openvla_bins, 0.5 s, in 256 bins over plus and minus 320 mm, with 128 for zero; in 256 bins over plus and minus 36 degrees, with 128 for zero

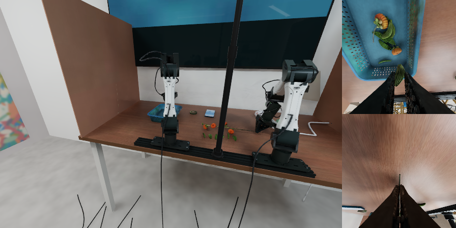R 553 107 887, -31 86 40, -16 37 -91, 1. L -12 -62 1025, -1 93 37, 91 16 -38, 20. Camera 459, 0 -92 -38

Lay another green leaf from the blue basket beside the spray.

128 128 128 128 128 128 1 147 132 122 127 116 121 49
